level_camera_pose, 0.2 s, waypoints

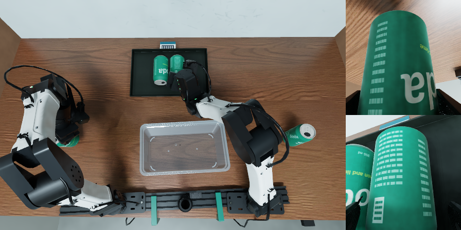R 15 743 465, -23 50 83, 93 36 4, 83. L -413 677 179, -41 86 -30, 72 11 -68, 66. Camera 808, -2 94 35, 100 2 0
R504686366477550583593536504083 L397669295459586470572511432066

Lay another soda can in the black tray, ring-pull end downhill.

R511669366479555581597524508101 L410670310481598494585514449061
